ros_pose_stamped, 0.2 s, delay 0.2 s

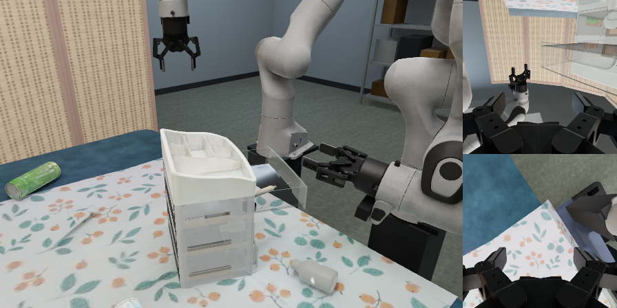R 271 -441 306, -1 2 -100, -82 57 2, 85. L 269 108 197, 21 -97 12, 98 21 -1, 85. Camera 876 536 527, -59 -69 -42, -76 65 0
right_pose: {position: {x: 0.2705, y: -0.4406, z: 0.3063}, orientation: {x: 0.463, y: -0.886, z: -0.012, w: 0.001}}
right_gripper: {position: 0.0849}
left_pose: {position: {x: 0.2690, y: 0.1077, z: 0.1967}, orientation: {x: 0.414, y: 0.520, z: -0.471, w: 0.581}}
left_gripper: {position: 0.0850}

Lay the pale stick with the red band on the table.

left_pose: {position: {x: 0.2754, y: 0.1187, z: 0.2091}, orientation: {x: 0.601, y: 0.339, z: -0.298, w: 0.659}}
